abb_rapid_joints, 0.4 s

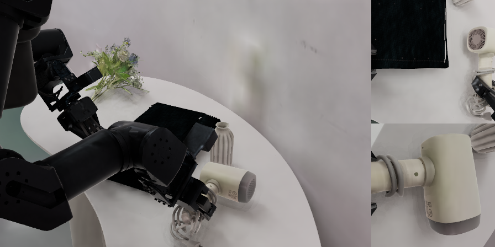R joints 25 -31 6 -122 -12 54 14, 320 -248 47, 49 26 -83, 47 -88 0, 44. L joints 15 42 -51 -138 24 52 17, 181 16 95, 41 -51 -75, -79 -62 -1, 17. Camera -63 -1020 736, 36 80 -48, 91 -41 0
T_ROB_R: MoveAbsJ [24.9,-30.7,6.4,-121.6,-12.4,54.3,13.5], vmax, fine, tool0;
T_ROB_R: g_MoveTo 44.4;
T_ROB_L: MoveAbsJ [14.7,42.5,-51.2,-137.6,24.0,52.2,17.3], vmax, fine, tool0;
T_ROB_L: g_MoveTo 17.1;

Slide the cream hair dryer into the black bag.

T_ROB_R: MoveAbsJ [34.4,-32.5,1.5,-124.7,-12.9,48.7,14.1], vmax, fine, tool0;
T_ROB_R: g_MoveTo 0.0;
T_ROB_L: MoveAbsJ [14.8,42.5,-51.0,-138.1,24.1,52.5,17.5], vmax, fine, tool0;
T_ROB_L: g_MoveTo 0.0;
